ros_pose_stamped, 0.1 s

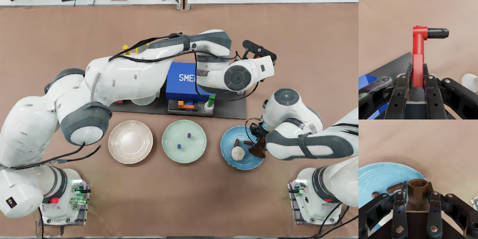R 177 -323 58, -13 -10 -99, -50 -86 15, 34. L 428 -255 224, 55 -37 -75, -56 -83 0, 14. Camera -81 26 1034, 34 1 -94, 0 -100 -1
right_pose: {position: {x: 0.1765, y: -0.3230, z: 0.0581}, orientation: {x: 0.962, y: -0.261, z: -0.052, w: 0.064}}
right_gripper: {position: 0.0342}
left_pose: {position: {x: 0.4284, y: -0.2547, z: 0.2236}, orientation: {x: 0.894, y: -0.274, z: 0.340, w: 0.104}}
left_gripper: {position: 0.0144}

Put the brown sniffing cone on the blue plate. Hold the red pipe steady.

right_pose: {position: {x: 0.1739, y: -0.3052, z: 0.0469}, orientation: {x: 0.960, y: -0.264, z: -0.070, w: 0.063}}
right_gripper: {position: 0.0000}
left_gripper: {position: 0.0002}
